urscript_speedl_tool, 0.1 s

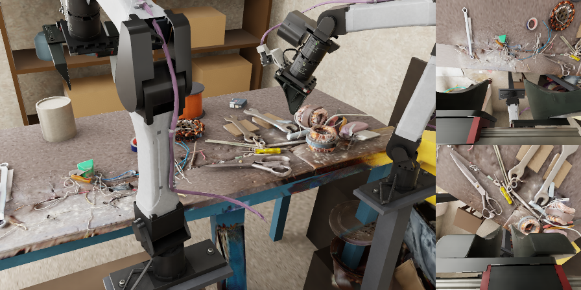R 201 420 972, -39 90 22, 48 0 88, 21. L -257 264 764, -22 88 43, 89 0 46, 87. Camera 570, 0 48 88, 100 0 0

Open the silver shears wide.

speedl(in_tool([-0.001, -0.082, 0.117, 0.14, -0.01, -0.28]), a=5) # right
rq_move(196) # right
speedl(in_tool([0.000, 0.000, 0.000, 0.00, 0.00, 0.00]), a=5) # left
rq_move(0) # left
